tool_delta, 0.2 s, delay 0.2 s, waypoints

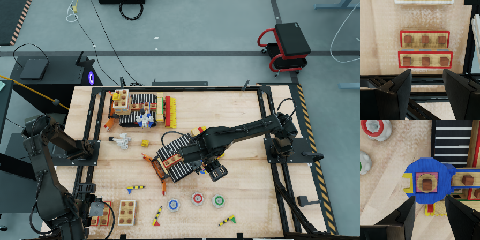R 107 844 222, 0 100 0, -51 0 86, 30. L -329 863 40, 2 100 0, 0 -1 -100, 33. Camera 1016, 0 90 43, 100 0 0

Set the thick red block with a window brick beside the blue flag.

R500500500501500500501 L489503510501497502500
